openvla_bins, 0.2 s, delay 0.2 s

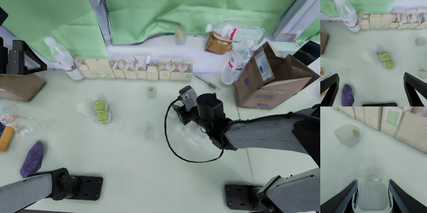R 78 -11 585, -51 -38 77, 80 -55 25, 45. L -333 -99 330, 6 -3 100, 100 4 -6, 98. Camera 548, -2 -45 -89

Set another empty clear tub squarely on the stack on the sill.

128 121 115 128 128 128 97 128 128 128 128 128 128 255
